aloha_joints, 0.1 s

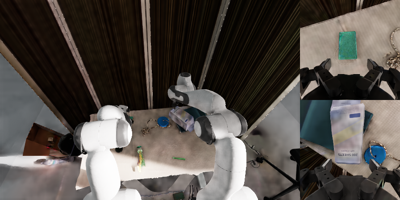R joints 3 34 5 -90 -2 125 101, 696 -160 172, 2 3 -100, -66 75 1, 85. L joints 3 22 -3 -132 -32 173 2, 601 277 91, 36 -8 -93, -26 -97 -1, 85. Camera -104 66 1131, 67 0 -74, -2 -100 -2
[0.053, 0.378, -0.057, -2.295, -0.561, 3.019, 0.031, 1.00, 0.053, 0.585, 0.083, -1.576, -0.027, 2.180, 1.770, 1.00]

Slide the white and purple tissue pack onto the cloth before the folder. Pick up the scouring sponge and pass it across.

[0.053, 0.408, -0.067, -2.276, -0.586, 3.041, 0.014, 1.00, 0.066, 0.633, 0.071, -1.506, -0.043, 2.133, 1.797, 1.00]
